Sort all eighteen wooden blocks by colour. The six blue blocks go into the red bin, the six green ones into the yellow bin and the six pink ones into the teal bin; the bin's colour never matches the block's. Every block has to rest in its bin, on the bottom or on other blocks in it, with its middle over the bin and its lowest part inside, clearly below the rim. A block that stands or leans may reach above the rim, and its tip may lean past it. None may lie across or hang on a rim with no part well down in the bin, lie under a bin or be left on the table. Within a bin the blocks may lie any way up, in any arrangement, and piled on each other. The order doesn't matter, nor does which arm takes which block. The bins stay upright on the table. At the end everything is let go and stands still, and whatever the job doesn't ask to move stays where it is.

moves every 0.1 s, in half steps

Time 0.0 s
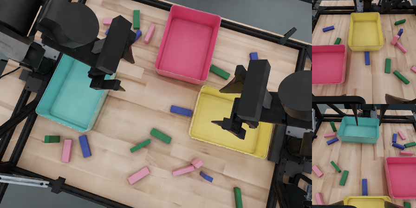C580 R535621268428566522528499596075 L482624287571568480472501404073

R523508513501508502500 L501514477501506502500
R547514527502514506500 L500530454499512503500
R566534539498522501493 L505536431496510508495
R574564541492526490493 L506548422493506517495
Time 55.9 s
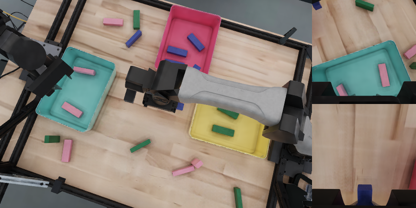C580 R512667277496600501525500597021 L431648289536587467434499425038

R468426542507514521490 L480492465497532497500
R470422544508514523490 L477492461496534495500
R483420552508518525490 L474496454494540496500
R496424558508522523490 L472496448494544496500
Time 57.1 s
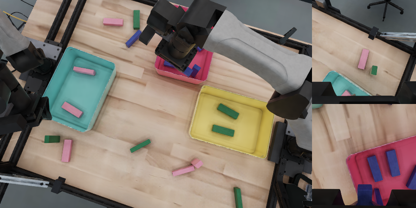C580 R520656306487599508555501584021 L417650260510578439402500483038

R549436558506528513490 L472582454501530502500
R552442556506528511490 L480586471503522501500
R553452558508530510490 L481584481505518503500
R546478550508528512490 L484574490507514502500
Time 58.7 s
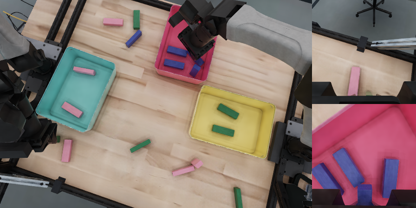C580 R534674322483597515574502567021 L415663246502574432400501498038

R490474501506502506490 L494536515509502501500
R489480499504502507490 L493536517509502503500
R491486497504502505490 L494536519511502503500
R489488497 L492536520511502503500
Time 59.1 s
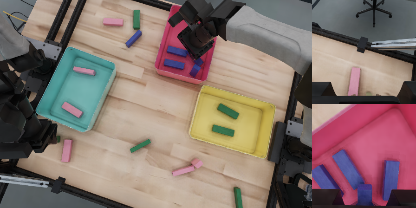C580 R534675322483597516574502567021 L415663245502574432400501498038

R489490497 L493536517511502503500
R491492497501502504490 L494528515509502501500
R494490496 L497516509
R494490496 L497506503
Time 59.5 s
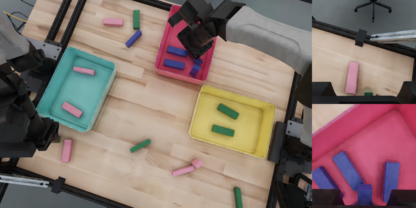C580 R533676322482597517574502567021 L414667248501577436400500498038

R494490494
R494490494
R494490494
R494490496
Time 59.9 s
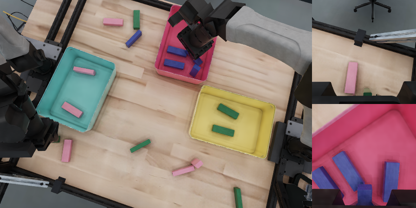C580 R533676322482597517575503566021 L414667248501577436400500499038

R494490496
R494490496
R495490497
R495490497
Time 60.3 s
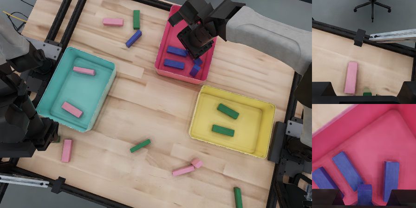C580 R533676322482597517575503566021 L414667248501577436400500499038

R495490497
R497492499
R497492499
R498492501
R498492501
R498492501
R498492501
R499492503
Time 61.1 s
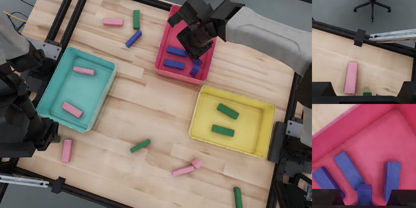C580 R533675322482597517575503566021 L414667248501577436400500499038

R499492503
R501496502
hold
hold
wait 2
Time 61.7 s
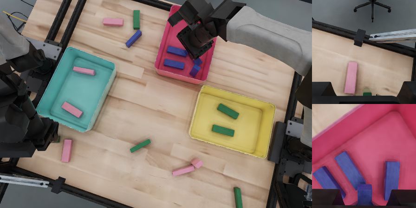C580 R533675322481597517575503566021 L414667248501577436400500499038

R492494503503498501519 L500500500500500500473
R485486505505498503519 L500500500500500500473
R477464506503496503515 L500500500500500500480
R471442507503496503500 L501500502500500500494
